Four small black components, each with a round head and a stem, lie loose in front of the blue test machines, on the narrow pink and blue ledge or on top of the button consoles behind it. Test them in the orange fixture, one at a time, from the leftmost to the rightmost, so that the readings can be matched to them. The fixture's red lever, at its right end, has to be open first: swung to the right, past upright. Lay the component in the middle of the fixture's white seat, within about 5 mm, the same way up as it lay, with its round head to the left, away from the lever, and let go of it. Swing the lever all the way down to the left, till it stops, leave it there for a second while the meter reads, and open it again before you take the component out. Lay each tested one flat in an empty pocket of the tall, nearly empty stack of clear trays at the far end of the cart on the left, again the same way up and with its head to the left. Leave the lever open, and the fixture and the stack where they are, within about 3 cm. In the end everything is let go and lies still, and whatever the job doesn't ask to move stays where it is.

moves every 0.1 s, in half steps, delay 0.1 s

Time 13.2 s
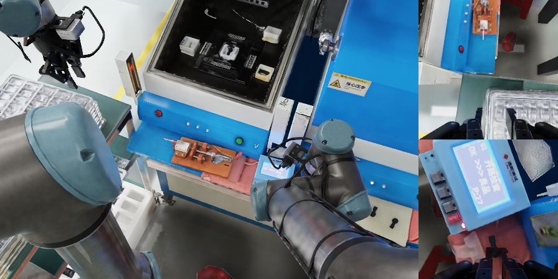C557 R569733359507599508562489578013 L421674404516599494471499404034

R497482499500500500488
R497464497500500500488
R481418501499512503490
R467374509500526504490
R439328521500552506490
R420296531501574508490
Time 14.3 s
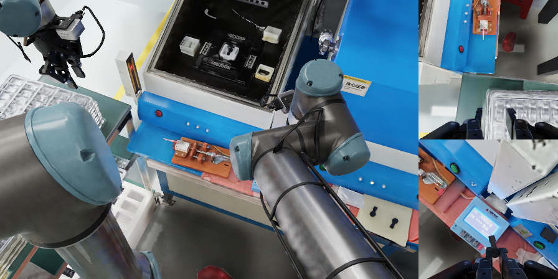C557 R551698365504600504595495530013 L421674404516599494471499404034

R292436579494696511490
R281456583491706510490
R270468588490718508490
R259494592487728505490
R250516596486738503490
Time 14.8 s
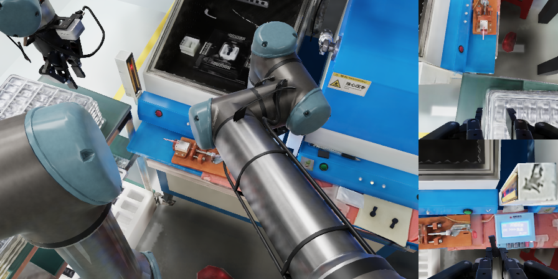C557 R528690374501600500590499456013 L421674404516599494471499404034

R240562598483746501490
R232604601481754497490
R244644597481742495490
R256678590481730495490
R285680577482700494490
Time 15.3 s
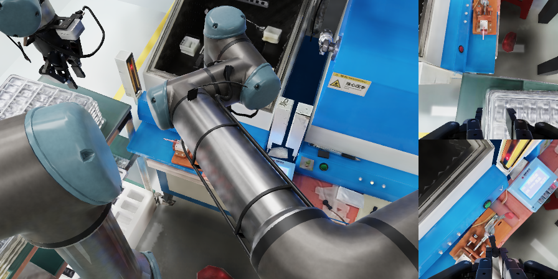C557 R505693384498600496532496405013 L421674404516599494471499404034

R317676564484672493490
R356648549487634495490
R393614535490598496490
R430576520493562499490
R461542512497534499490
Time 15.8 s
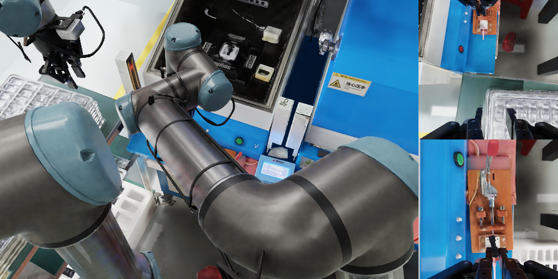C557 R483713392496600491462490408013 L421674404516599494471499404034

R478520505498516501490
R488508503500508500490
R494502500
R496500502
hold
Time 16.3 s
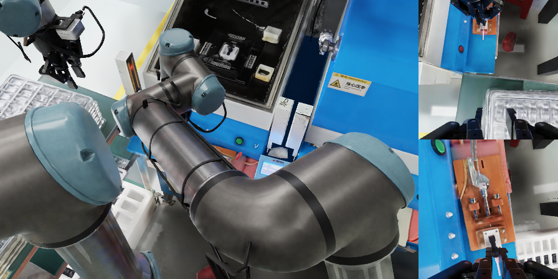C557 R480717393495599491452489413013 L421674404516599494471499404034

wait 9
R499514498500502500490
R497530497500506500490
R498542496500506500490
R498550494498506501490
R498540494
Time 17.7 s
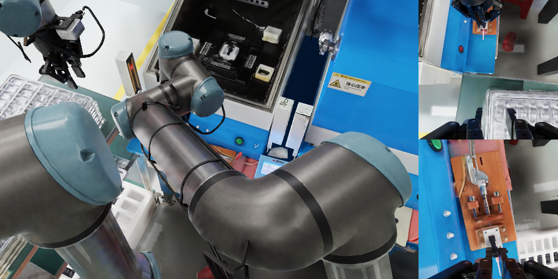C557 R479719393494599491450490414013 L421674404516599494471499404034

R498530496
R500518496
R501510497
R501506497
R501504497
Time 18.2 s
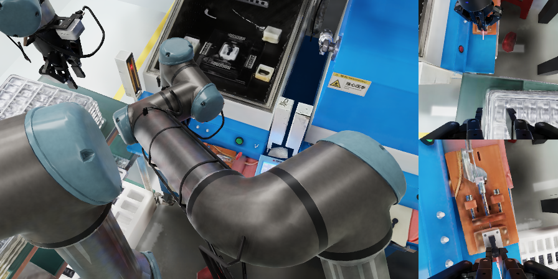C557 R479723393494599491449489415013 L421674404516599494471499404034

R501504497
R501502497
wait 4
R502500499499500498535
R502500499499500498535
R502500499499500498535
R501500502502500499535
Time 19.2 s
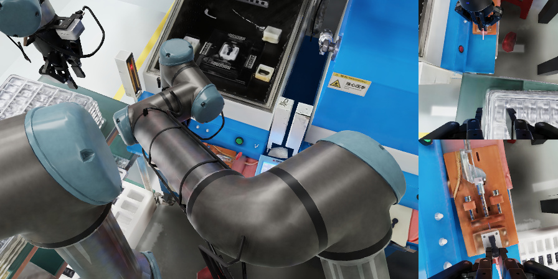C557 R479724392494599490449489415018 L421674404516599494471499404034

R502482504502498499523 L516500498
R502464504502498499508 L533498495499500498500
R519444499506478500500 L576506490498500494500
R532428493511460500500 L613512486497500493500
R561430481517424499500 L649548480495500489500
